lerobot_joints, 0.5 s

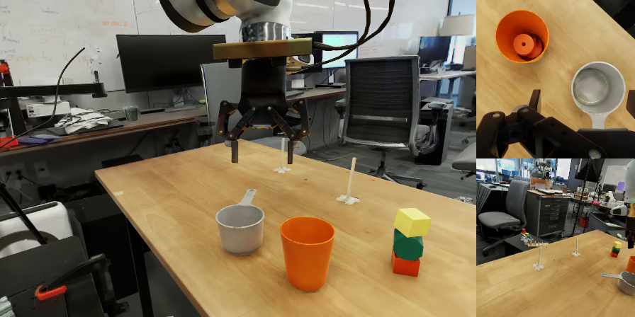R joints -13 11 22 -125 -17 118 -25, 475 28 154, -24 -24 -94, -70 71 0, 88. Camera 194 -352 313, 50 81 -30, 84 -54 -5
{"j1.pos": -12.6, "j2.pos": 10.7, "j3.pos": 21.6, "j4.pos": -125.2, "j5.pos": -17.3, "j6.pos": 117.5, "j7.pos": -25.0, "grip.pos": 100}

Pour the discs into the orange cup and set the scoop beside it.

{"j1.pos": -12.6, "j2.pos": 11.1, "j3.pos": 21.6, "j4.pos": -124.9, "j5.pos": -17.3, "j6.pos": 117.5, "j7.pos": -25.0, "grip.pos": 100}
